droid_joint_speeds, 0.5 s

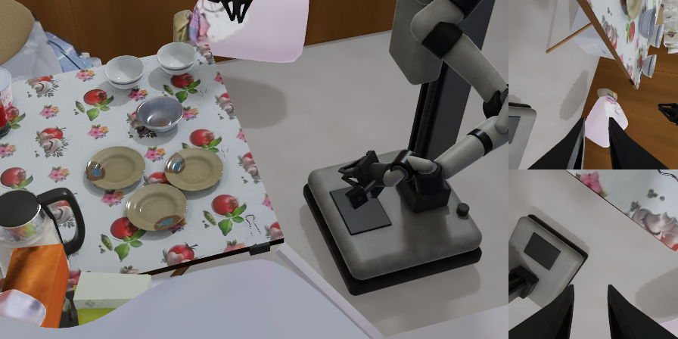R joints -26 71 -23 -114 44 69 -38, 464 -304 139, 10 29 -95, 54 -82 -19, 27. L joints 35 59 41 -106 134 70 11, 377 340 105, 54 -68 -50, 30 -40 87, 19. Torso joints 585. Base. Camera 972 1485 1511, -20 -64 -74, -95 30 0

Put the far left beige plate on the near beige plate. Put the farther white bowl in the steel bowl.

[0.00, 0.00, 0.00, 0.00, 0.00, 0.00, 0.00, 0.69, 0.00, 0.00, 0.00, 0.00, 0.00, 0.00, 0.00, 0.79, 0.000, 0.048, -0.002, 0.000]
